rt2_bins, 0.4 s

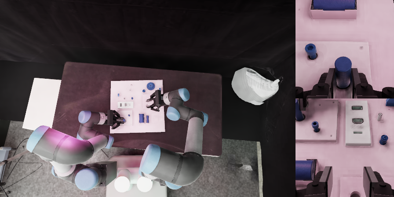R 458 -107 116, -2 71 -71, 100 2 0, 31. L 357 77 46, 2 -71 -70, -100 -2 0, 14. Camera 140 -86 1445, 26 -1 -97, -1 -100 1

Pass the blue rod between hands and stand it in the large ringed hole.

0 128 128 128 128 128 128 162 128 128 127 128 129 128 176
